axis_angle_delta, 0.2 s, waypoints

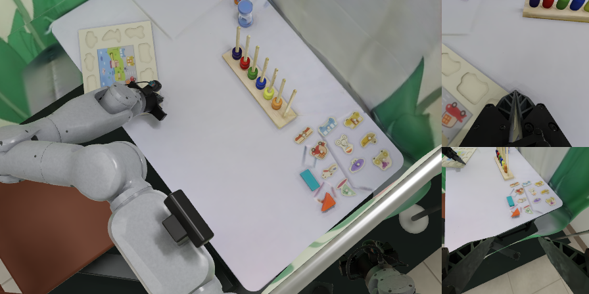R 387 -242 181, 21 53 -82, 93 -37 0, 78. L 230 430 11, 52 7 -85, 14 -99 0, 0. Camera 15 -169 1780, 15 21 -97, 81 -59 0

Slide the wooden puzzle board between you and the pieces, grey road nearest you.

right position: 0.0 0.0 0.0; rotation: -0.43 -0.10 0.90 0.1; gripper: 7.8
left position: -1.2 0.4 -0.1; rotation: -0.36 0.86 0.37 0.3
